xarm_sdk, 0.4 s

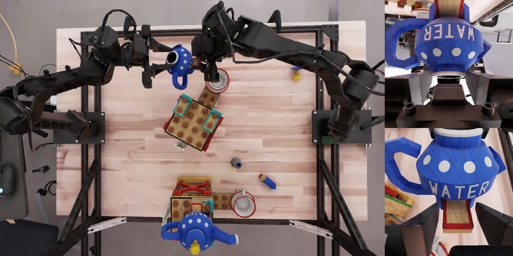R 222 34 130, -8 67 -74, 100 3 -8, 44. L 223 111 171, 2 -98 -18, 100 4 -9, 46. Camera -2 8 850, 0 5 -100, 0 -100 -5
right.set_servo_cartesian([221.8, 33.6, 130.3, -173.8, -42.0, 87.8])
right.set_gripper_position(465)
left.set_servo_cartesian([222.9, 111.5, 171.2, -152.5, 78.5, 119.1])
left.set_gripper_position(488)

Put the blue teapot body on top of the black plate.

right.set_servo_cartesian([223.0, 19.0, 165.5, -173.4, -42.0, 87.5])
right.set_gripper_position(467)
left.set_gripper_position(325)
